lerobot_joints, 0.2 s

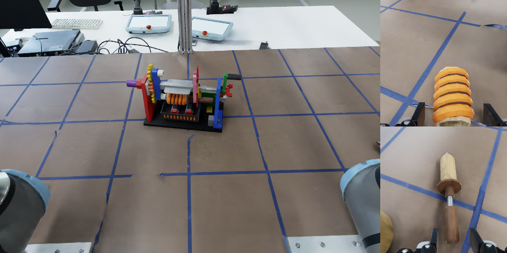R joints -5 -81 134 -121 -56 -126, 247 -705 41, 57 25 -78, 40 -92 -1, 42. L joints -6 -96 -142 -78 69 162, 241 479 26, 29 -71 -64, -93 -37 0, 71. Camera -16 -11 612, 65 0 -76, -2 -100 -2
{"right_j1.pos": -5.3, "right_j2.pos": -81.5, "right_j3.pos": 134.0, "right_j4.pos": -121.5, "right_j5.pos": -55.9, "right_j6.pos": -125.6, "right_grip.pos": 48, "left_j1.pos": -6.3, "left_j2.pos": -96.1, "left_j3.pos": -142.4, "left_j4.pos": -78.3, "left_j5.pos": 68.8, "left_j6.pos": 162.1, "left_grip.pos": 82}

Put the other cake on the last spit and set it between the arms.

{"right_j1.pos": -3.8, "right_j2.pos": -79.3, "right_j3.pos": 135.2, "right_j4.pos": -125.7, "right_j5.pos": -55.2, "right_j6.pos": -123.9, "right_grip.pos": 47, "left_j1.pos": -7.0, "left_j2.pos": -96.8, "left_j3.pos": -143.1, "left_j4.pos": -76.8, "left_j5.pos": 68.6, "left_j6.pos": 161.8, "left_grip.pos": 37}
